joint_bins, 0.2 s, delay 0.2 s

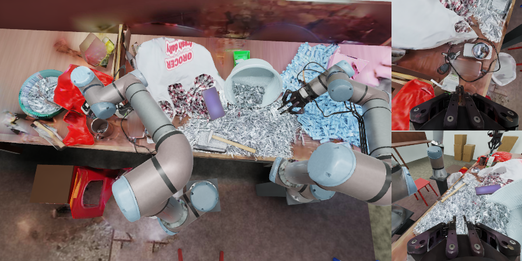R joints 62 -94 120 -83 -64 34, 362 -160 163, -23 60 -76, 93 36 0, 20. L joints 119 -74 95 -110 -91 -68, 444 644 168, -1 -1 -100, -99 -13 1, 6. Camera 10 283 1208, 27 -2 -96, -9 -100 0

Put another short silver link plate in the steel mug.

128 128 128 128 128 128 58 130 129 127 127 129 127 14
